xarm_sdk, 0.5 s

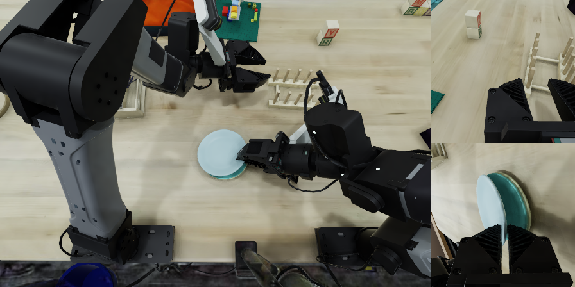R 179 2 45, 26 73 -63, -18 -60 -77, 7. L 392 -48 78, 16 -96 -22, -99 -17 3, 38. Camera 22 57 530, 36 1 -93, 1 -100 -1
right.set_servo_cartesian([179.2, 1.7, 44.5, -129.2, -1.3, -18.5])
right.set_gripper_position(64)
left.set_servo_cartesian([392.1, -48.4, 77.8, 172.5, -77.3, -73.1])
left.set_gripper_position(345)

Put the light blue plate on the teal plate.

right.set_servo_cartesian([179.2, -4.6, 46.4, -129.1, -1.3, -18.9])
right.set_gripper_position(145)
left.set_servo_cartesian([392.0, -48.4, 77.6, 172.3, -77.2, -72.9])
left.set_gripper_position(344)
